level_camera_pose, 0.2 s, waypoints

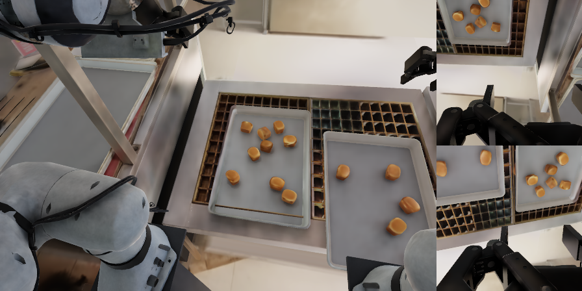R 408 447 449, -13 92 37, -96 -22 20, 64. L -144 322 491, 11 89 45, -99 4 16, 88. Camera 719, -8 82 57, 99 10 0
R602612362487592537404478520064 L464581373511589545401504516088

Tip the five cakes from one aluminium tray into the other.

R600618365485593534405477520064
